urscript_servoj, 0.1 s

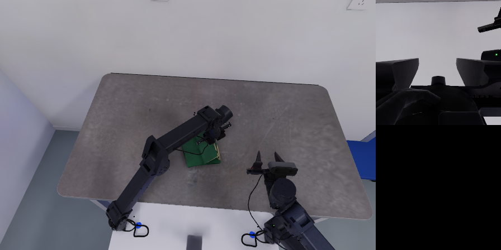R joints 34 20 19 -6 33 4, 247 -252 226, 99 4 -12, -3 100 2, 60. L joints -47 138 133 -69 -1 -75, 375 -73 88, 17 -19 -97, -48 84 -25, 11. Camera -138 25 972, 55 4 -83, 8 -100 1
servoj([0.5885, 0.3404, 0.3274, -0.0995, 0.5749, 0.0726]) # right
rq_move(80) # right
servoj([-0.8163, 2.4143, 2.3226, -1.2085, -0.0139, -1.3133]) # left
rq_move(224) # left

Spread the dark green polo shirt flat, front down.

servoj([0.5878, 0.3395, 0.3273, -0.1008, 0.5741, 0.0718]) # right
rq_move(81) # right
servoj([-0.7904, 2.5279, 2.5032, -1.4619, -0.0243, -1.2912]) # left
rq_move(225) # left
